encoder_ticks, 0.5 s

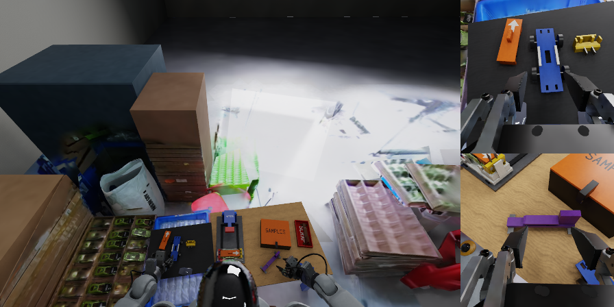R joints -117 23 43 113 40 -8 -18, 324 -288 157, 54 48 -70, 65 -76 -1, 58. L joints 115 -36 -47 -127 -58 26 -17, 348 355 188, 69 -6 -72, -7 -100 2, 51. Camera -68 -8 1436, 71 1 -71, 1 -100 0
714,2312,2534,3337,2505,1962,1839,58,3359,1634,1509,600,1392,2339,1852,51

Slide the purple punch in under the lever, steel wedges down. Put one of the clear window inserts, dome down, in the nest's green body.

797,2273,2489,3269,2537,1968,1806,58,3666,1573,1261,667,1493,2196,2163,46
